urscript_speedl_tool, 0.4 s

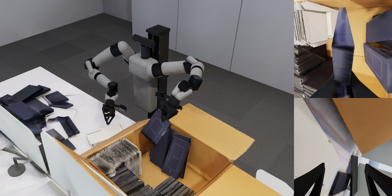R -239 1159 1447, -7 49 -87, -3 -87 -49, 58. L 84 934 1179, -41 90 -15, 68 41 60, 13. Base. Camera 1263, 0 56 83, 100 0 0

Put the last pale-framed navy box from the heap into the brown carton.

speedl(in_tool([0.002, -0.004, 0.000, 0.01, 0.01, 0.00]), a=5) # right
rq_move(85) # right
speedl(in_tool([-0.028, 0.059, 0.134, -0.36, -0.20, -0.15]), a=5) # left
rq_move(226) # left
set_base([0.000, 0.000, 0.000])
